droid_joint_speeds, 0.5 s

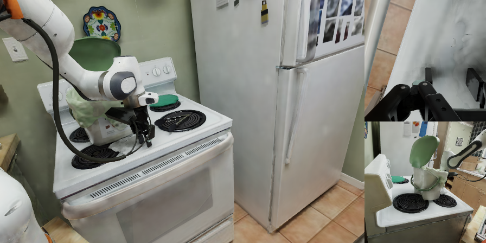R joints 2 -1 9 -138 0 139 18, 477 95 16, -1 0 -100, 12 99 0, 46. Camera 8 -480 434, 71 56 -43, 56 -82 -13

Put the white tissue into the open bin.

[0.00, 0.05, 0.00, -0.01, -0.01, 0.06, 0.01, 0.48]
